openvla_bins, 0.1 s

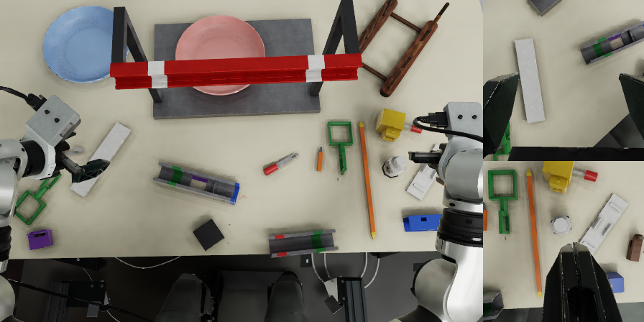R 316 -6 699, 0 -17 99, 100 2 0, 0. L -249 -19 674, 42 -14 90, 77 58 -27, 79. Camera 830, 0 -28 -96

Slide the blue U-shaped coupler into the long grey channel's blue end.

128 128 128 128 128 128 0 141 131 133 131 140 149 219
